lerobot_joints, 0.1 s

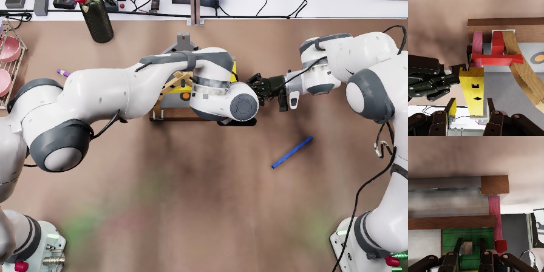R joints 27 36 -13 -118 100 104 29, 515 -154 107, -2 97 -26, -100 -2 1, 25. L joints -53 41 -14 -83 63 130 81, 480 -124 187, 67 -3 -74, 2 100 -2, 45. Camera -188 0 1147, 45 -2 -89, -1 -100 1
{"right_j1.pos": 26.8, "right_j2.pos": 35.7, "right_j3.pos": -13.0, "right_j4.pos": -118.4, "right_j5.pos": 100.2, "right_j6.pos": 104.1, "right_j7.pos": 28.7, "right_grip.pos": 28, "left_j1.pos": -52.5, "left_j2.pos": 40.7, "left_j3.pos": -13.5, "left_j4.pos": -82.6, "left_j5.pos": 62.7, "left_j6.pos": 129.9, "left_j7.pos": 80.8, "left_grip.pos": 52}

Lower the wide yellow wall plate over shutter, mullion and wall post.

{"right_j1.pos": 27.0, "right_j2.pos": 35.7, "right_j3.pos": -12.8, "right_j4.pos": -118.5, "right_j5.pos": 101.8, "right_j6.pos": 104.9, "right_j7.pos": 27.4, "right_grip.pos": 28, "left_j1.pos": -52.5, "left_j2.pos": 40.7, "left_j3.pos": -13.5, "left_j4.pos": -82.6, "left_j5.pos": 62.7, "left_j6.pos": 129.9, "left_j7.pos": 80.8, "left_grip.pos": 52}
